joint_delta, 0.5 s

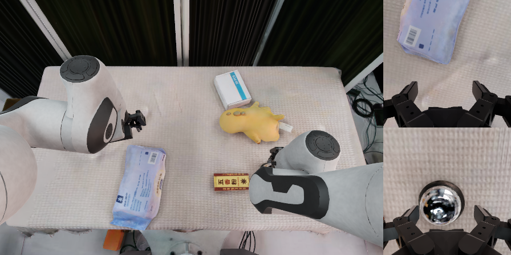R joints -1 5 -4 -166 1 170 40, 340 -281 33, -1 0 -100, -100 1 1, 85. L joints -3 2 -5 -144 0 146 116, 459 183 130, 0 -1 -100, -20 98 -1, 85. Camera 192 -3 845, 36 -2 -93, -1 -100 2

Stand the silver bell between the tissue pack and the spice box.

R501531502518530517470501 L510474510504507470441501
